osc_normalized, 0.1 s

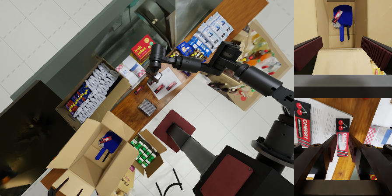R 587 -217 17, 0 0 -100, 100 8 0, 25. L 529 508 291, 1 -35 -94, -100 -4 0, 83. Camera 502 -50 980, 3 -4 -100, -77 -63 0

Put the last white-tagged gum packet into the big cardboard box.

[0.003, 0.008, 0.050, 0.000, 0.000, 0.000, 0.62, 0.000, 0.000, 0.000, 0.000, 0.000, 0.000, -1.00]
